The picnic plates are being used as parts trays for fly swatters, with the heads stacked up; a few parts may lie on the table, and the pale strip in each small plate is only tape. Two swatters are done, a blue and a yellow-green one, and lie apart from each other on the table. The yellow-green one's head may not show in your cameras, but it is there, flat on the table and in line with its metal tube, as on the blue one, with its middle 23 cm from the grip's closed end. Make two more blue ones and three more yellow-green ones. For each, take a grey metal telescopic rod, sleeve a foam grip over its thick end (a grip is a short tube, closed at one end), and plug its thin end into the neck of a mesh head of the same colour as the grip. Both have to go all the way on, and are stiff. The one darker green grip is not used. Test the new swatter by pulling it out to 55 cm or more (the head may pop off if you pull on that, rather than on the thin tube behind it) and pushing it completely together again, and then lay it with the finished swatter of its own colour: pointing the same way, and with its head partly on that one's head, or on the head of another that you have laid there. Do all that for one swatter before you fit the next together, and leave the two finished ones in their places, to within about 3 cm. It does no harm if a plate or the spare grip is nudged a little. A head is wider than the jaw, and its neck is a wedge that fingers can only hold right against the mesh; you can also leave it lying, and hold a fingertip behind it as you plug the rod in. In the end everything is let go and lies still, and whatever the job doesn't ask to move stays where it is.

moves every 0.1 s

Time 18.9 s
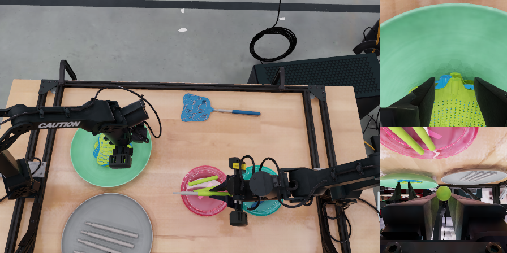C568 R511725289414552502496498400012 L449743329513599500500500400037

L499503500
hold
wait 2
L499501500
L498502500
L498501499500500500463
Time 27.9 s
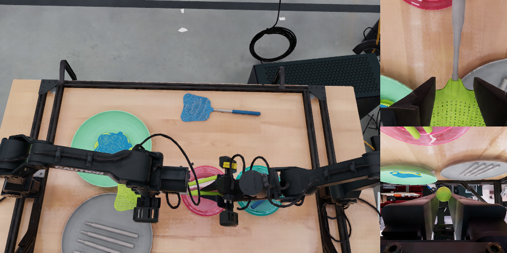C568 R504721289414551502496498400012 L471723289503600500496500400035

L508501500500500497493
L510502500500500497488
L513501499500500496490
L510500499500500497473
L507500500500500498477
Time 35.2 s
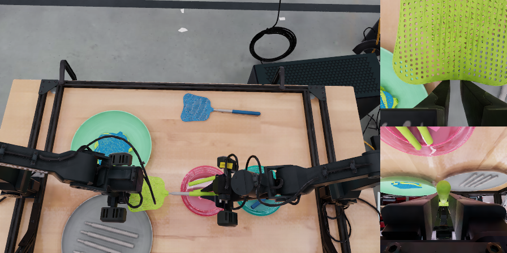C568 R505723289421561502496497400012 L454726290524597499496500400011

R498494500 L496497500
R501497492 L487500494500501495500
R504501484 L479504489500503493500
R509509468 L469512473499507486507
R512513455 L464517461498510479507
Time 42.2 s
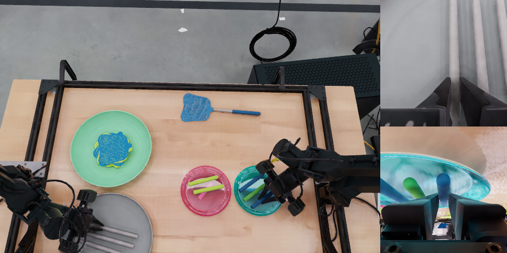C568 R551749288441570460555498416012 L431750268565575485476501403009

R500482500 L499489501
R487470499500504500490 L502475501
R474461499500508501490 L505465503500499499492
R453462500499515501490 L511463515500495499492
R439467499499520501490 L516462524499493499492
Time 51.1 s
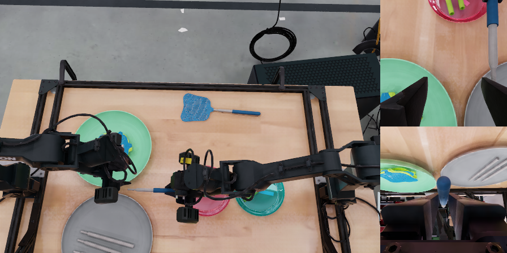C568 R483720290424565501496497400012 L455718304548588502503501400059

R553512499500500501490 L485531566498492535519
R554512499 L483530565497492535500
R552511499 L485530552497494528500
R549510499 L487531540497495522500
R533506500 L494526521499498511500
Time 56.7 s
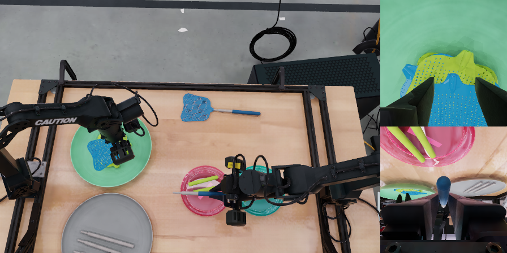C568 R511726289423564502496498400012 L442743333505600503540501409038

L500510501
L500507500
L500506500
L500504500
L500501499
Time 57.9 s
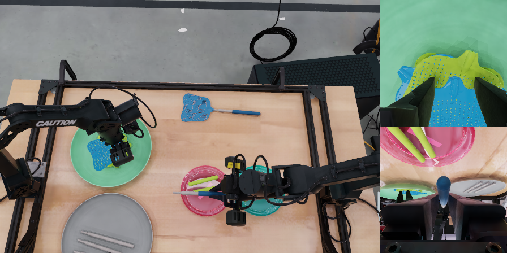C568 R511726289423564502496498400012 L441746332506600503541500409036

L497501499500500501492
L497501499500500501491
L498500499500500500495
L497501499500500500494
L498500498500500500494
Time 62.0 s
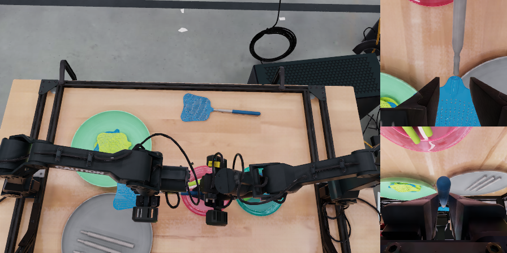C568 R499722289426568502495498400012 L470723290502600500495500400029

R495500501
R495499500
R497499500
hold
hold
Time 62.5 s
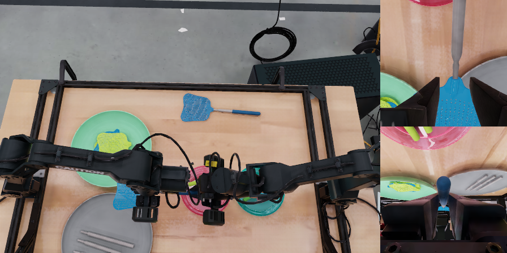C568 R497722289426568502495498400012 L470723290502600500495500400029

hold
R499500500
R498499500 L500500499
R496499500 L501500500
R495497499 L502499500
R495498500 L503498500
R494497501 L504498500
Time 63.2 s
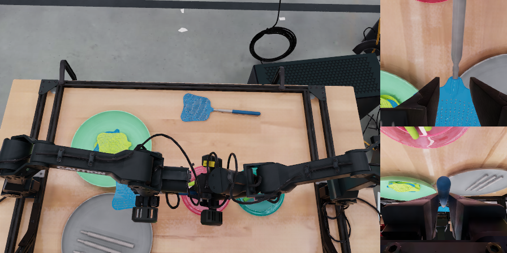C568 R496722289427568502495498400012 L470723290499600501495500400029

R494497500 L504498500
R495496500 L504498500
R496497499 L504498500
R497497500 L504497500
R498497500 L504497500
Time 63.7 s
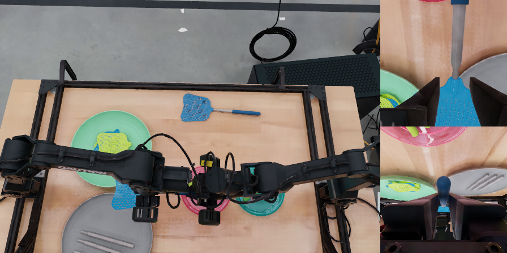C568 R495722289427568502495498400012 L470723290499600500495500400029

R498497500 L504498499
R499498500 L504499500
R499498500 L503498500
R499498500 L502499500
R499498500 L503499499
R499498500 L503499500
R498498500 L502498499
R498498500 L503499500
R499498500 L502499499
R499498500 L502498500
R501498500 L502499500
R505498500 L501499500
R511499499 L501500500
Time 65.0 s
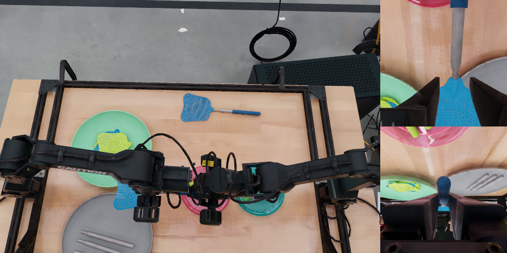C568 R496722289427568502495498400012 L471722290502600500496500400029

R515500499 L499502500
R518501500 L497503500
R519501500 L497502500
R514500499
R510500499
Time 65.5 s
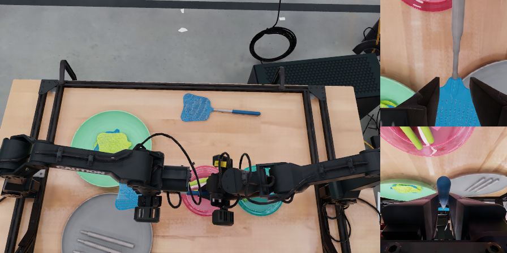C568 R503722289426567502495498400012 L472723290503600500496500400029

R505500500
R502500500
hold
hold
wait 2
L501500500500500500514
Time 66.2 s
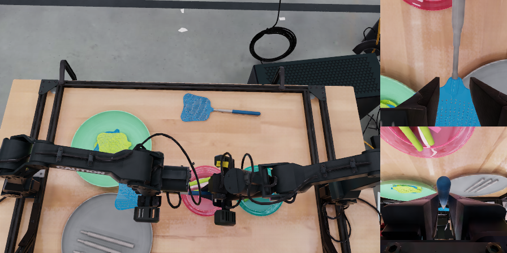C568 R504722289426567502495498400012 L471723290503600500496500400030

L501500500500500500505
L505500500500500498500
L508501500500500497492
L510502500500500497488
L514501500500500495490
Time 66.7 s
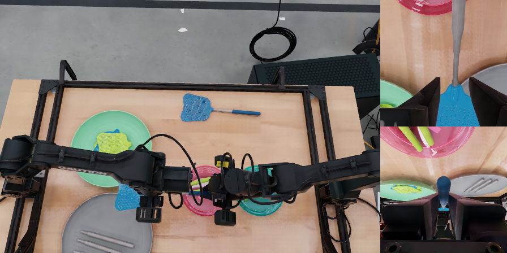C568 R504722289426568502496498400012 L473724289505600500496500400025

L511500500500500496473
L508500500500500498477
L504500500500500499489
L502500500
R505499500 L495500500
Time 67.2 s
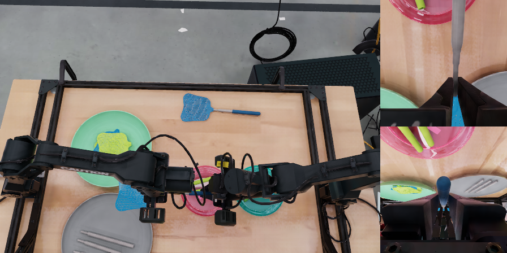C568 R505722289426568502496498400012 L475724289508600500496501400005

R510499500500500501490 L490499501
R522501500500500502490 L477501500
R531503500500500502490 L466502501
R537504500500500503490 L460502501
R538503499 L459501501
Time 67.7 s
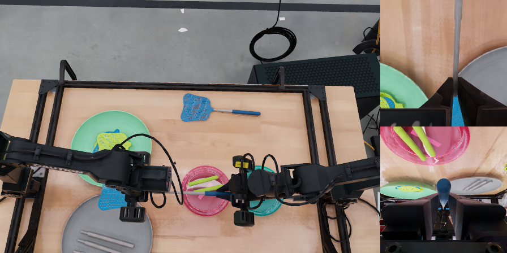C568 R517722288423564502496498400012 L462724290509600500496501400005

R539503500500500503490 L458501501
R539502500500500503490 L458501501
R537503500500500503490 L460501500500500501496
R536502499500500503490 L462501500
R527502500 L472501501
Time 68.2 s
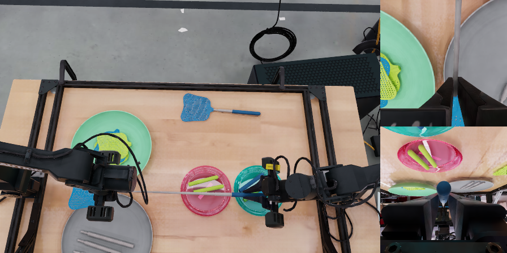C568 R535722288419559502496498400012 L442723290509600500496501400005

R518502500 L480500501
R508501501 L491499500
R503501500 L497500500
hold
hold
R494501500 L506500500
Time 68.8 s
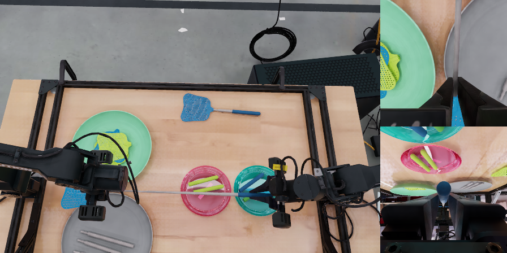C568 R538722288419559502496498400012 L438723291508600500496501400005

R488501500 L513499500
R476499501 L526498499
R467498500 L535498500
R463498501500500501490 L539498499
R463499501 L539497500
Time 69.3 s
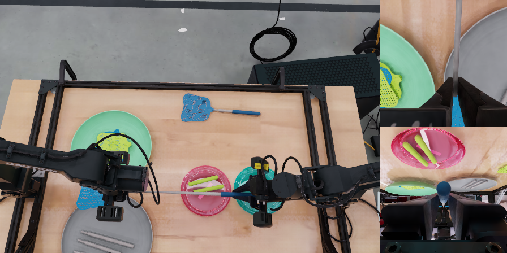C568 R525722288419559502496497400012 L451724290506600501496501400005

R462499501 L539497500
R462499500 L539498500
R463497500 L539497499
R464498500 L538497499500500498496
R471498500500500501490 L531497499
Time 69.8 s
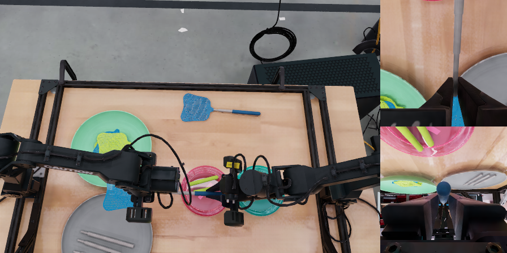C568 R507722289420559502496497400012 L469724290506600500496501400005

R477499501 L524498500
R487499500 L515494501500500499515
R494498500 L507490500500500499515
R500499499 L498480500500500497512
R503501500 L491474500
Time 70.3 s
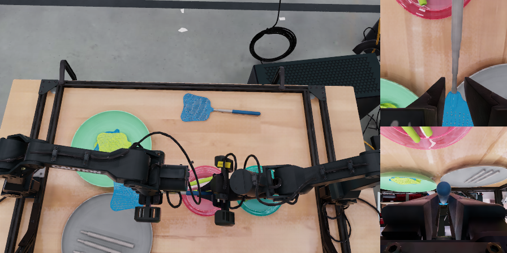C568 R502722289419559502496497400012 L473719289508600500496501400019

R510501500 L474480501499500493500
R516501500 L459491501499500490500
R519501500 L451502500500500489492
R520501500 L451505501500499488492
R515502500 L464518500500500491494
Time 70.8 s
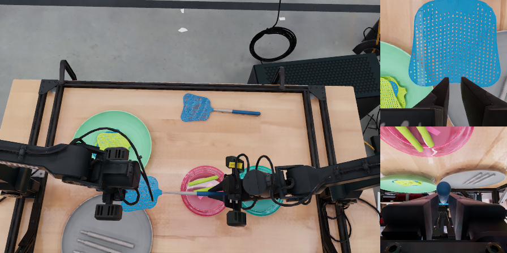C568 R510722289419559502496498400012 L452716290524597500496501400011

R509500500 L479528500500500495500
R500499500 L496527500
R494500500 L506522500
R488500500 L513511500
R486499500 L515503501
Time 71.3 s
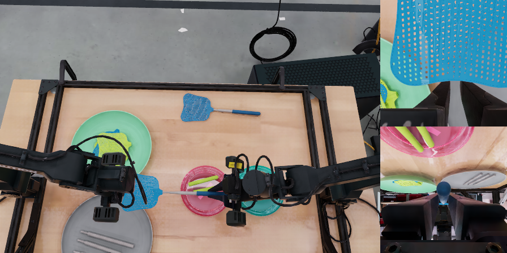C568 R509722289419559502496498400012 L451726290527596500496501400010

R487499501 L514498500
R488499500 L514497500
R490499500 L511499500
R491499500 L510499500
R494499500 L508498500
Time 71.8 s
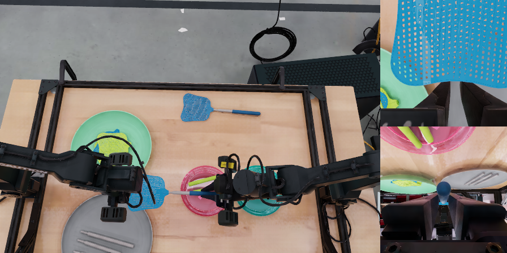C568 R505723289420560502496497400012 L454727290525597500496501400010

R495497500 L507497500
R496497500 L507496500500500497500
R496497500 L506496500500500497500
R497496500 L506497500
R497496500 L506496500
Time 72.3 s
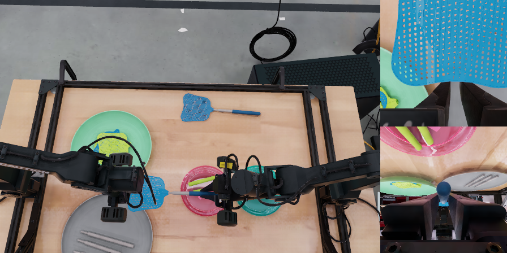C568 R504724289421561502496497400012 L454727290524597500496501400010

R497496500 L506496500
R497496500 L507495499499500497500
R497496500 L506496500
R497496499 L506496500
R497495499 L506495500
R497495500 L506496501
R497496500 L506496500
R497496500 L506496500
R497496500 L506496499
R498496500 L501496500
R499496500 L496496500
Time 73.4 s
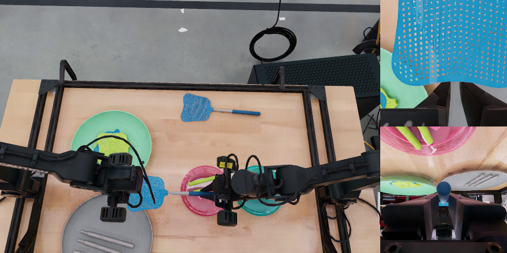C568 R504723289420560502496497400012 L454727290525597499496500400010

R502498510 L486499491500502494500
R507503521 L477503482500504491500
R513510540501501500490 L467511464499507485508
R516515552501502500490 L462514450498510480508
R519516559 L460517445496512477505
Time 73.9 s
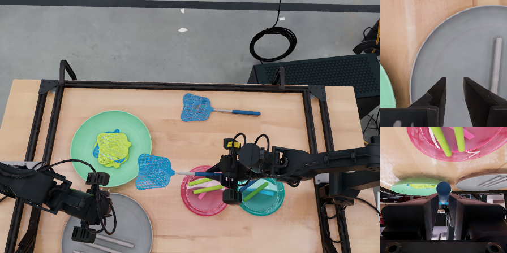C568 R510726306419558504493497400012 L439731275548588493483501401017

R521515559501501500490 L459518448495512478500
R523516557501501499490 L470523465496508484500
R524516556501502499490 L482526479497505490500
R527516556 L494520492499501495500
R529517556501501500490 L499513497
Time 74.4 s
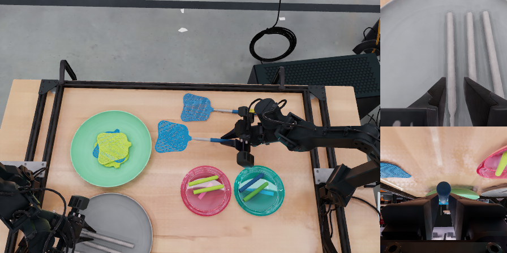C568 R522734334419558506491497400012 L428742262564575484473502404017

R530516555501501500490 L502505500
R531516553500501499490 L501502500
R528517545500502499490
R524521537
R513525521
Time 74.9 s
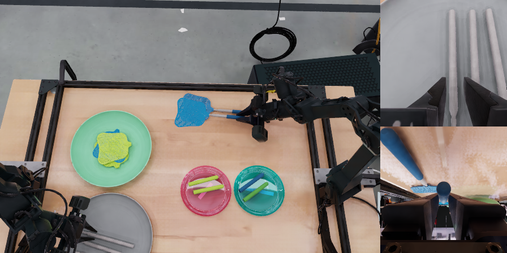C568 R536743356419559508488497401012 L428743262564575484474502404017

R505528509
R500521501
R500512500
R500505500500500500514
R501503499500500500510
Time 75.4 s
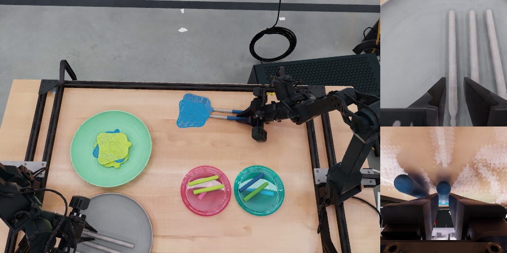C568 R537750357419558508488497401017 L429743262564575484474502404017

R501501499500500500507
hold
hold
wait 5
R500491500
R500484499
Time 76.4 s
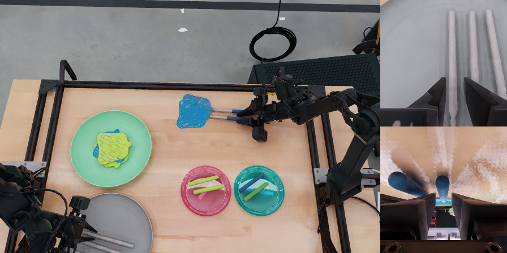C568 R537748357419558508488497401021 L429743262564575484474502404017

R493476489500499500500
R486471480500497500500
R476478460500494499500
R468487447500492499500
R466494437499491499500
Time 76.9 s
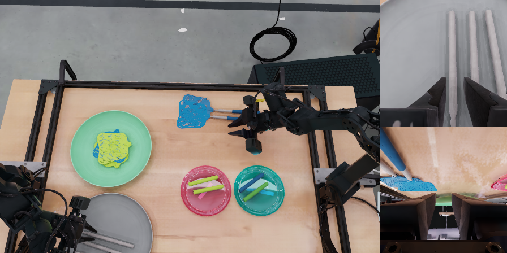C568 R526738339420560500498498400021 L429743262564575484474502404017

R467493437499491500500
R470493434500491500500
R471492433500492500500
R475494434500492499500
R478495435500492499500
